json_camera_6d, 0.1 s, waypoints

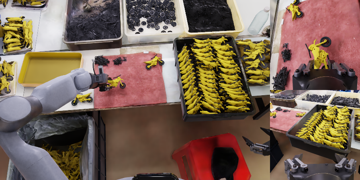R 488 178 954, -31 -38 87, 91 -37 17, 90. L -127 -35 1253, 37 3 93, 9 99 -7, 37. Camera 1145, -2 -46 -89
{"right": {"position": [0.488, 0.178, 0.954], "rotation": [-0.259, -0.849, -0.460, 0.913, -0.370, 0.169], "gripper": 0.090}, "left": {"position": [-0.127, -0.035, 1.253], "rotation": [0.923, -0.112, -0.367, 0.091, 0.993, -0.074], "gripper": 0.037}}

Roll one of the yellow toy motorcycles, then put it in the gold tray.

{"right": {"position": [0.488, 0.178, 0.954], "rotation": [-0.259, -0.849, -0.460, 0.913, -0.370, 0.169], "gripper": 0.090}, "left": {"position": [-0.139, -0.014, 1.234], "rotation": [0.932, -0.013, -0.362, 0.071, 0.986, 0.148], "gripper": 0.000}}
